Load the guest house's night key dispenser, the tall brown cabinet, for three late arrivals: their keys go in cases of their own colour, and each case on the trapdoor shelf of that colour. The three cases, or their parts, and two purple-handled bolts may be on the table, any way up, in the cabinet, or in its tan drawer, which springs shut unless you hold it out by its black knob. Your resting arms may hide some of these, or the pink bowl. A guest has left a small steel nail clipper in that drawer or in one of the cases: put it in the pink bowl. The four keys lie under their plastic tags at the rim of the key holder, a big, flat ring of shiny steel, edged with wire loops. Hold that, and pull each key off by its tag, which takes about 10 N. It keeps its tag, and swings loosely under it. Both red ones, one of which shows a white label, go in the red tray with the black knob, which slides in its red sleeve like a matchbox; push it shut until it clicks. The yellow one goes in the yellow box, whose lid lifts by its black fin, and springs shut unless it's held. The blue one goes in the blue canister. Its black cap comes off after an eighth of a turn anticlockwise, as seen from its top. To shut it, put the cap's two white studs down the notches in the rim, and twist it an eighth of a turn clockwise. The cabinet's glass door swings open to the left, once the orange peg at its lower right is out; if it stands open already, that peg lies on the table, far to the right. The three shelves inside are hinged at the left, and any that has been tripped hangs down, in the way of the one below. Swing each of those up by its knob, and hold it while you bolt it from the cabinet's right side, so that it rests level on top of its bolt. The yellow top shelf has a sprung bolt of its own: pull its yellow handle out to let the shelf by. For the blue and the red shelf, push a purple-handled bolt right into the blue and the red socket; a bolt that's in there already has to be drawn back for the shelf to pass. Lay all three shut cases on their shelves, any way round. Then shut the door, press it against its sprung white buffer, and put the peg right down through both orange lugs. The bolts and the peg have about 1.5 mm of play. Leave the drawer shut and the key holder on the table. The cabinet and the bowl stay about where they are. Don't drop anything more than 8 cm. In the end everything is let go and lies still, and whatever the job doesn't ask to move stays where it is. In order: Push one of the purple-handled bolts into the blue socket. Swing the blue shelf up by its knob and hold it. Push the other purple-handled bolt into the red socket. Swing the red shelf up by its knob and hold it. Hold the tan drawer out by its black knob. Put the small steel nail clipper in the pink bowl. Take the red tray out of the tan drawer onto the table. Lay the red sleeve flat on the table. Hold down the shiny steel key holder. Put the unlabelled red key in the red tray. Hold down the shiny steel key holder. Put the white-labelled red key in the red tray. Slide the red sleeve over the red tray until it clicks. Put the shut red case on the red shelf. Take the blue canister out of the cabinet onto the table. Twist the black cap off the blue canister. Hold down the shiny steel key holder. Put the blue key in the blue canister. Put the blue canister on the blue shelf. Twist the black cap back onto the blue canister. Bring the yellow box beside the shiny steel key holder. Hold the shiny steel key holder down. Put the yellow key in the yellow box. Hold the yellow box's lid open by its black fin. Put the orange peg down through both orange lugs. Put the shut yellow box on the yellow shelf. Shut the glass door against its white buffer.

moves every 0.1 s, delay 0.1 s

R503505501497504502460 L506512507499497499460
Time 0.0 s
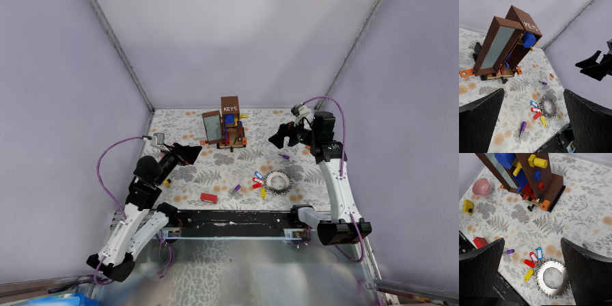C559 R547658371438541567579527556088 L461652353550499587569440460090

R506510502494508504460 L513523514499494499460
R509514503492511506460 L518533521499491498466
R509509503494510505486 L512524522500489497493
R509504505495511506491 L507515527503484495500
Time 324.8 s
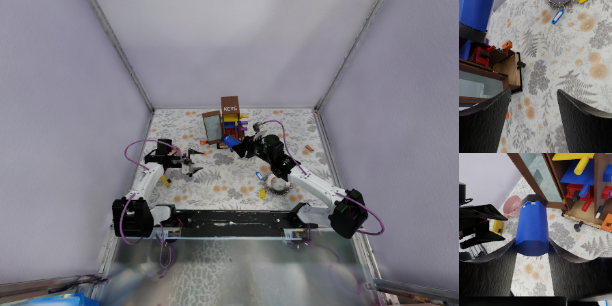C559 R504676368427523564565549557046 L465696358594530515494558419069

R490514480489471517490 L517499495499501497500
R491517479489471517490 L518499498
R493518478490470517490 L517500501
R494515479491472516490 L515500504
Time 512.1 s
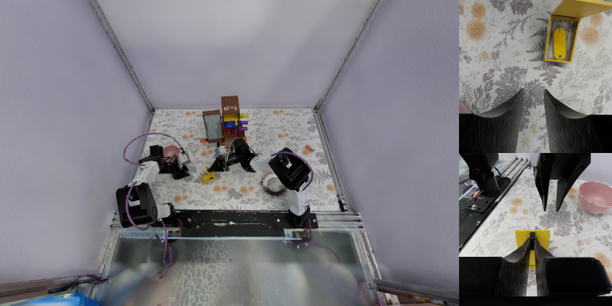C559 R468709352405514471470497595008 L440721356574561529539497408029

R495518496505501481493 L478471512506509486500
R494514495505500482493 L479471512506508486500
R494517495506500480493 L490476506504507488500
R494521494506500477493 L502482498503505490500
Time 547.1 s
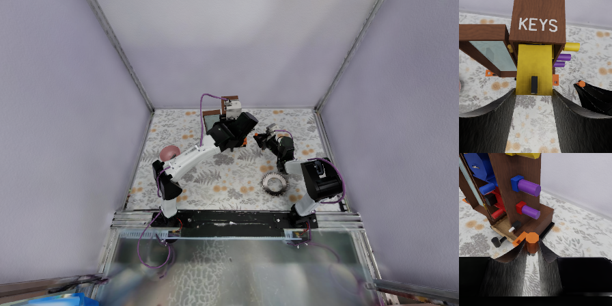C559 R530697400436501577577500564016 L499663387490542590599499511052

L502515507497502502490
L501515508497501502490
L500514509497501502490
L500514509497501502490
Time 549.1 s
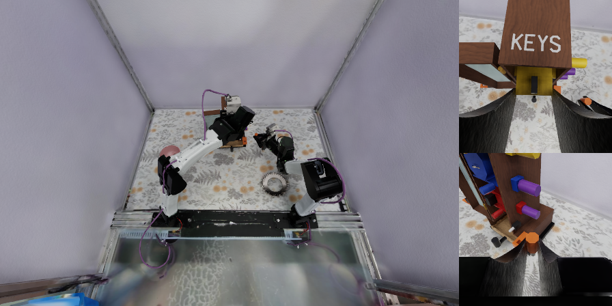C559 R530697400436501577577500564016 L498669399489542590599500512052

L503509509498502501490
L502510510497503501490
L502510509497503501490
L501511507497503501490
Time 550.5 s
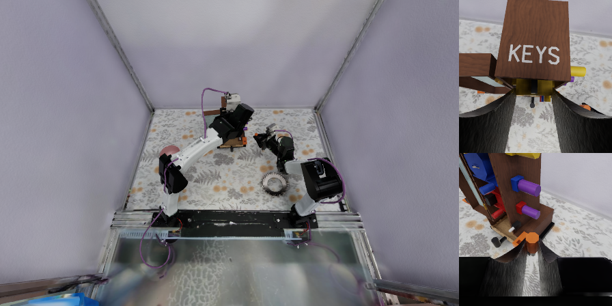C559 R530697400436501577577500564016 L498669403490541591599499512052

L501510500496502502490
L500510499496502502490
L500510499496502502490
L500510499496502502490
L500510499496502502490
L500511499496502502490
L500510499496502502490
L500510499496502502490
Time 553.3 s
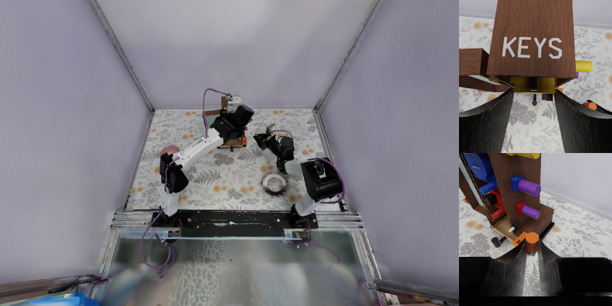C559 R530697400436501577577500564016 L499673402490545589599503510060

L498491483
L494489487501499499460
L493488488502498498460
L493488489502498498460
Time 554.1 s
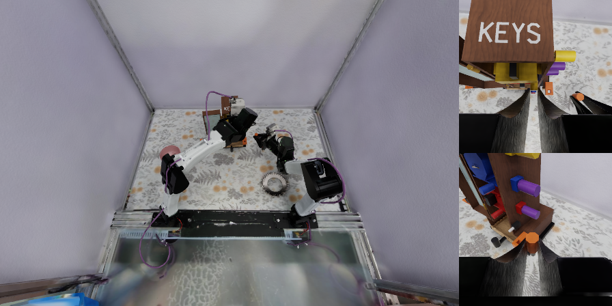C559 R530697400436501577577500564016 L504674400496545589600497506011

L479492489500496505490
L479492489500496505490
L479492489500496505490
L479489498501496504490
L479486505502496503490
L480484510502496503490
L480484509502496503490
L479485513502496503490
L479486517503495504490
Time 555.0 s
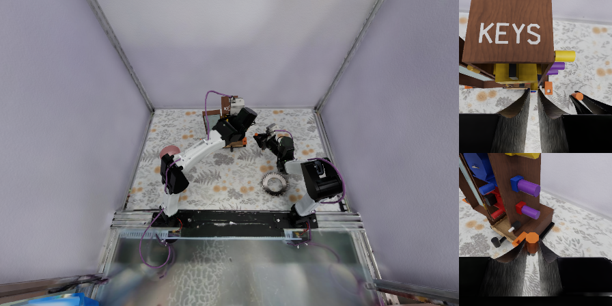C559 R530697400436501577577500564016 L504674400497546589600497505011

L478486519503495504490
L478487522504494504490
L477487525504494504490
L477487527505493504490
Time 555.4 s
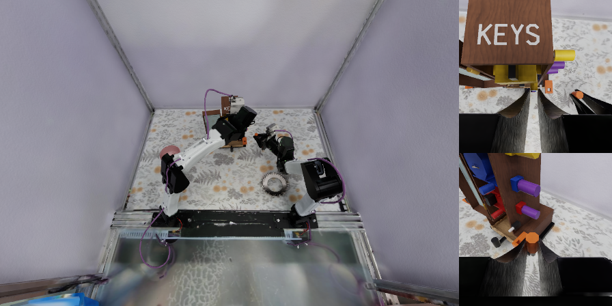C559 R530697400436501577577500564016 L504674400498548588600498504011

L477487529505493503490
L476487529506492502490
L476487528507492502490
L476486528507492501490
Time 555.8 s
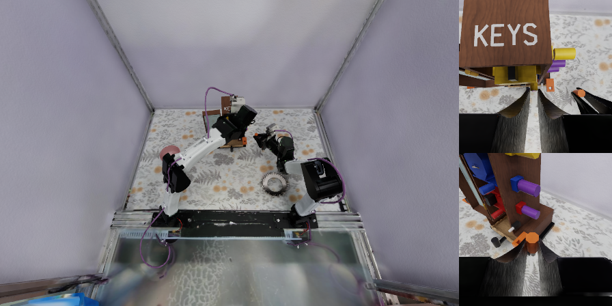C559 R530697400436501577577500564016 L504674400498550587600500502011

L476486528508491501490
L476486528508491501490
L476486528508491501490
L476486528508491501490
L476486528508491501490
L476486528508491501490
L476486528508490501490
L476486528508490501490
L476486528508490501490
L477489515507491501490
L477491503507491502490
L477492494507491502490
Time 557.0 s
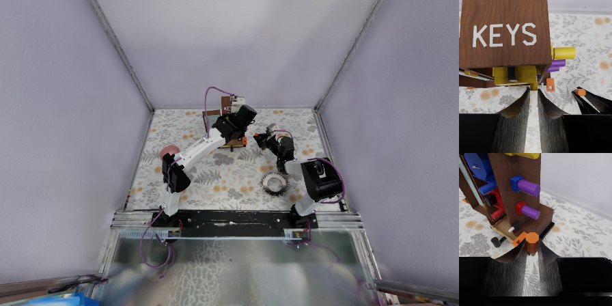C559 R530697400436501577577500564016 L504674400499550586600500501011

L477492485506491503490
L478492476505491504490
L478492467503491505490
L472494469500495498540
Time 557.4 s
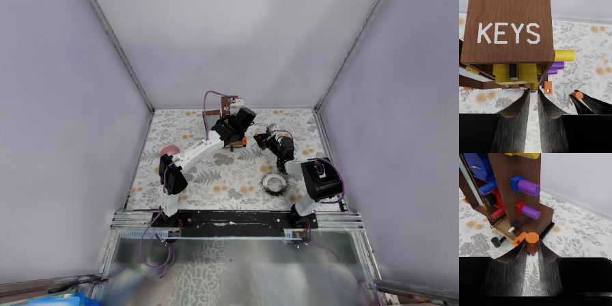C559 R530697400436501577577500564016 L504674399499545589600495504011

L465496471496499492540
L463498475494504486540
L476493487495507476518
L486497494495509471514
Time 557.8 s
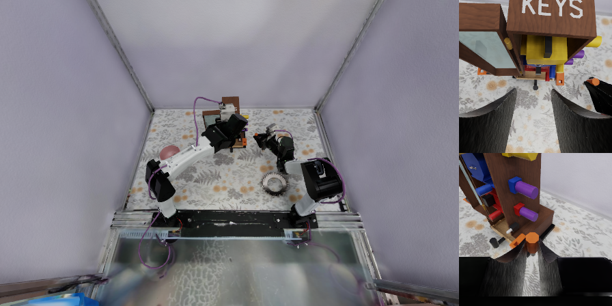C559 R530697400436501577577500564016 L493675391498549587600493506055

L496503494494512469507
L496507496494514469500
L493506498495515468500
L487504502496515468500
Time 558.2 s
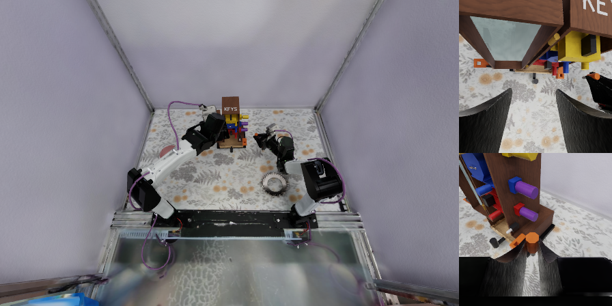C559 R530697400436501577577500564016 L483679389513555582596472504066

L485502505498516469500
L493498504500515473500
L494499504501516475500
L493499505501516476500
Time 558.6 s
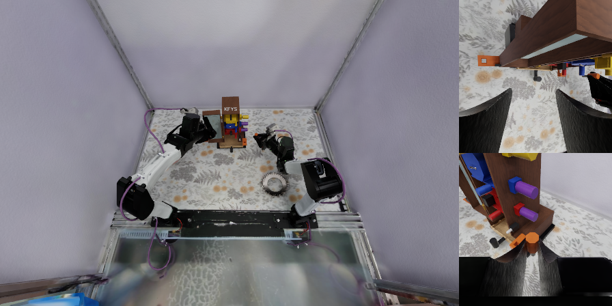C559 R529697400436501577577500564016 L471684392529556578587451503066

L487500506501516477500
L483502507501515477500
L484504507501516477500
L487508507501517478500
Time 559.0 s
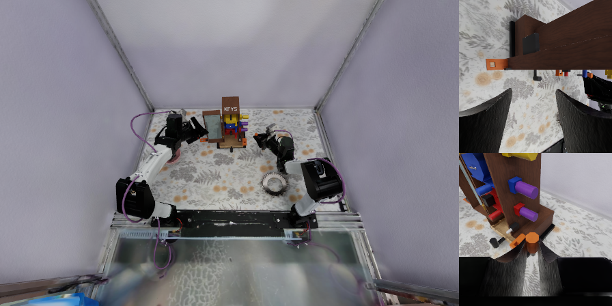C559 R529697400436501577577500564016 L460687395543552574576435501066

L487510510499518476500
L487509512499519474500
L493502515500519472500
L499494517502519471500
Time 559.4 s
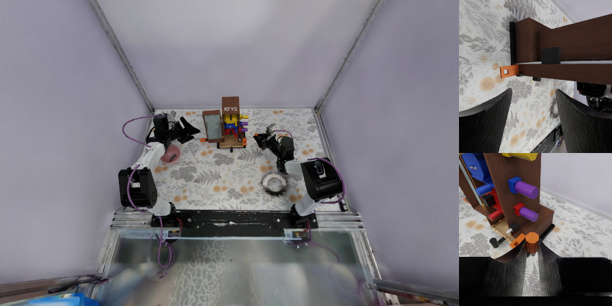C559 R529697400436501577577500564016 L450693400557545569562421500066

L509488517502520471500
L514481519503520470500
L514480520503519470500
L512482518502518470500
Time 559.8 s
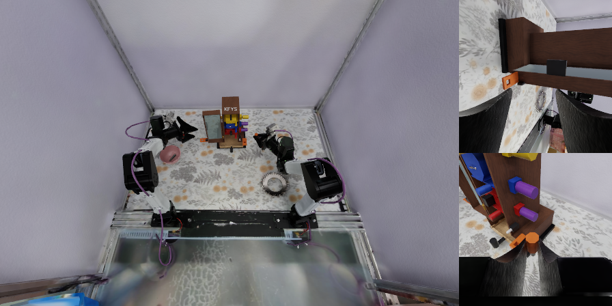C559 R529697400436501577577500564016 L449697406573531560539408501066

L511484516501517471500
L510484513501516474500
L508481507503514480500
L511478501505512486500
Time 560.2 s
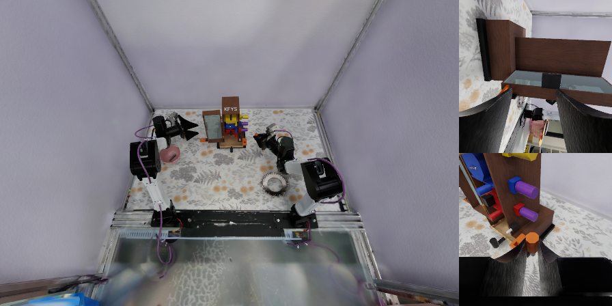C559 R529697400436501577577500564016 L451699413584513553513401504066

L513478496506510491500
L515481495506509494500
L517488495505508496500
L518494495503508496500
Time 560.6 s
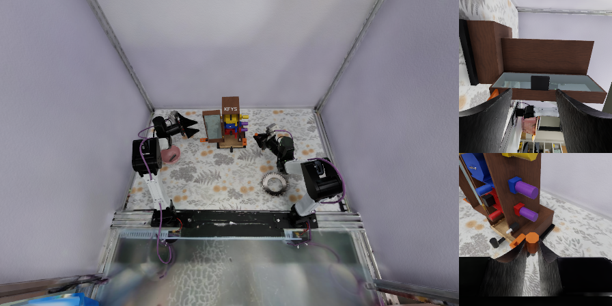C559 R529697400436501577577500564016 L452695415586504551504400501066

L518497495502508497500
L515498496502507497500
L512498496502506498500
L509498496503505499500
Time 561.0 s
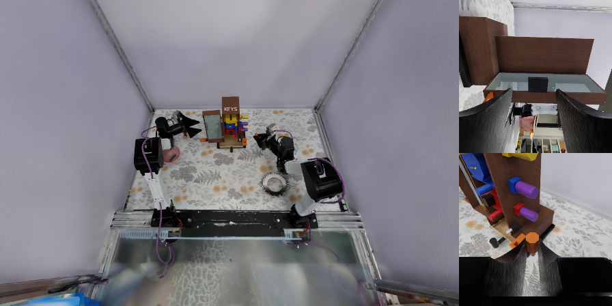C559 R529697400436501577577500564016 L455695415587501549501400502066

L508498496503505500500
L507498497503505500500
L507499497502505500500
L507499497502505500500
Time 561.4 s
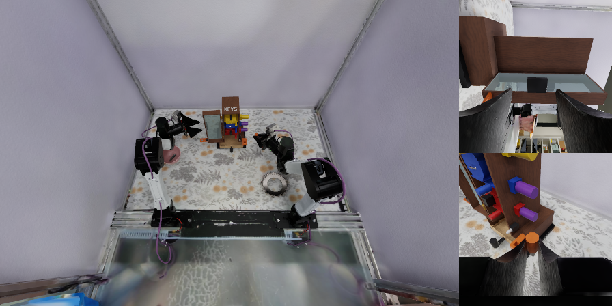C559 R529697400436501577577500564016 L455694414588501548500400501066

L508499496502505500500
L508499496502505500500
L507499496502505500500
L507499497502505500500
L507499496502505500500
L508499496502505500500
L507499496502505500500
L508499496502505500500
L507499496502505500500
L508499496502505500500
L507499496502505500500
L507499496502505500500
L507499496502505500500
L508499496502505500500
L508499496502505500500
L507499497502505500500
L506499497502504500500
L505500497502504500500
L505500497502504500500
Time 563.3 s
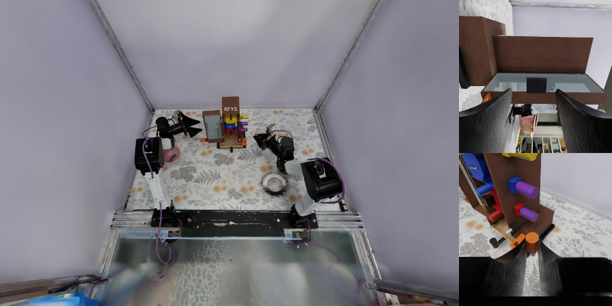C559 R529697400436501577577500564017 L456694414588501548500400501066

L505500497501504500500
L505501497501504500500
L505500497501504500500
L505500497501504500500
L505500497501504500500
L505500497501504500500
L505500497501504500500
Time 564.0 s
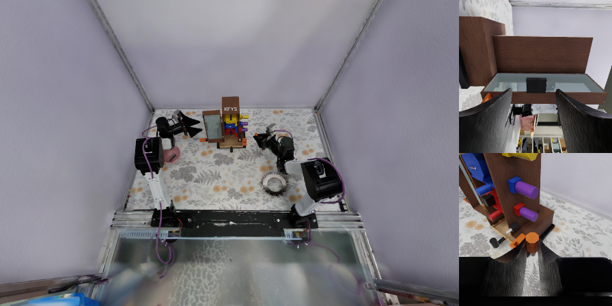C559 R529697400436501577577500564017 L456694414588500548500400500066

L504501497501503500500
L503501497
L501500498
hold
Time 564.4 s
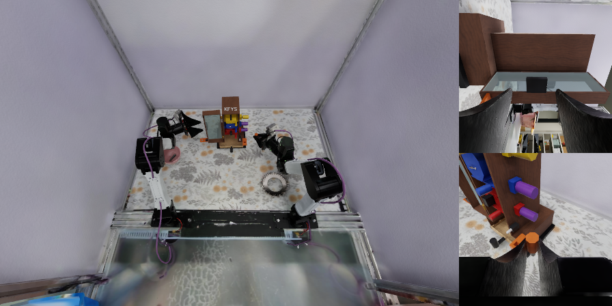C559 R529697400436501577577500564017 L457694414589500545500400500066

hold
hold
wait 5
R489478495502498500490
R477456490503496501490
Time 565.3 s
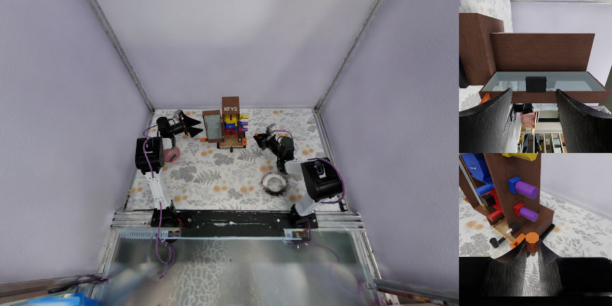C559 R529697400436501577577500564017 L457694414589500545500400499066

R464440484503494501490
R458428480503494501490
R456443480500494500490
R456464481495494498490
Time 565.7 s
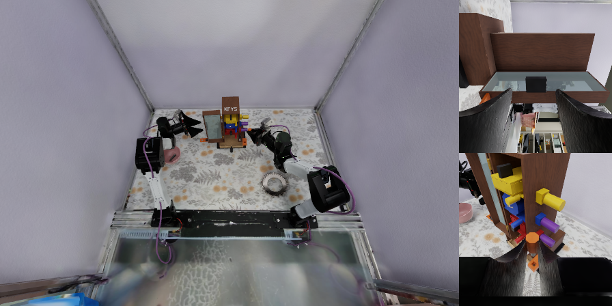C559 R517678395430494571571497570017 L457694414589500545500400499066

R461486487492494497490
R468496491492496496490
R476497496494497497490
R480499498495498497490
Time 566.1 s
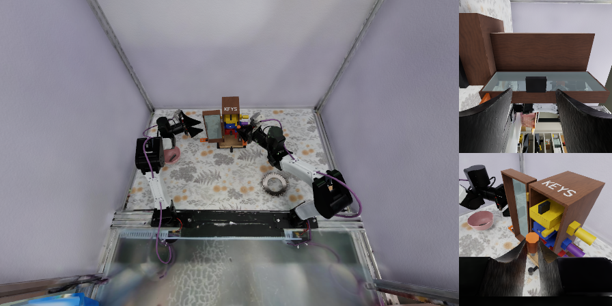C559 R504669390424496565565498576017 L457694414589500545500400499066

R484501500495498497490
R489501504496499498490
R493500508497500498490
R494500510
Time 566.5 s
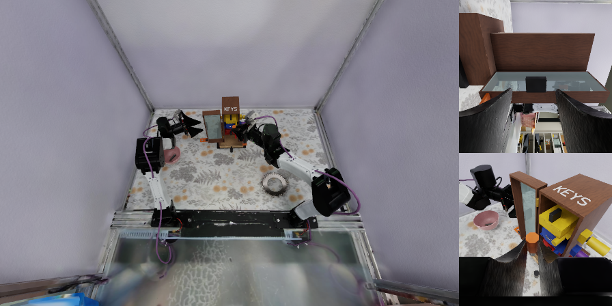C559 R499668390422498562562499578017 L457694414589500545500400499066

R495500509
R495499509
R496498509
R497498508
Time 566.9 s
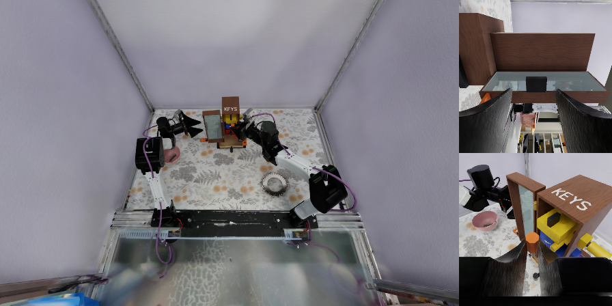C559 R498668392422500562562499578017 L457694414589500545500400499066

R498499506
R499499503
R499499502
R499499502
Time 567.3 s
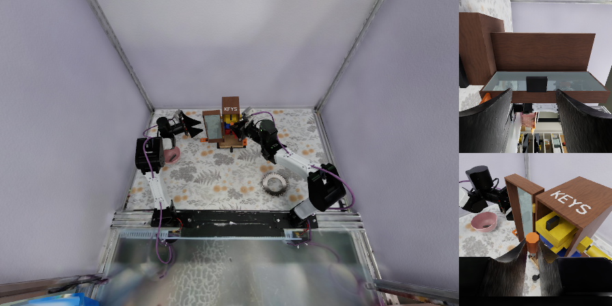C559 R497668393422500562562500578016 L457694414589500545500400499066

R499499502
R499499502
R499499502
R499499502
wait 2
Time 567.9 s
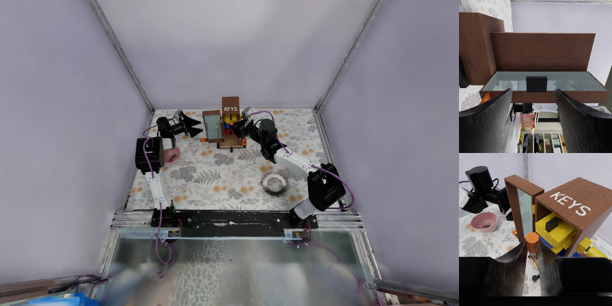C559 R497667394422500562562500578016 L457694414589500545500400499066

hold
hold
hold
hold
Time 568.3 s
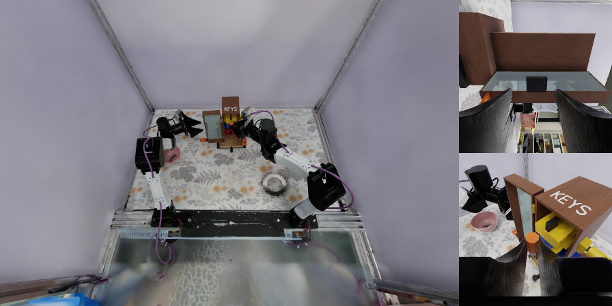C559 R497668394422501562562500578016 L457694414589500545500400499066

hold
R500499503500499500490
R500499506
R500499506
R501501507
R501501508
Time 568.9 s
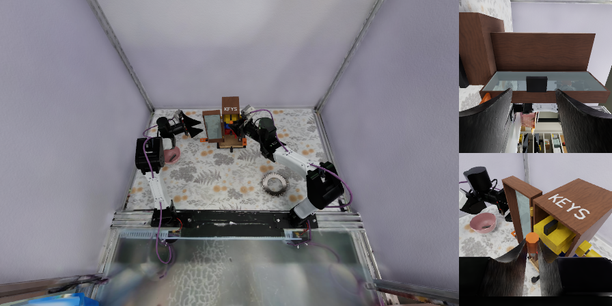C559 R496667395422501563563500578016 L457694414589500545500400499066

R501500506
R500500506
R500501506
R500501506
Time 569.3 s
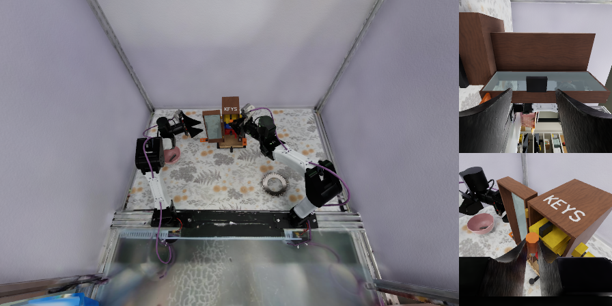C559 R496667398422501563563500578016 L457694414589500545500400499066

R501501507
R501501507
R501500507
R501501508
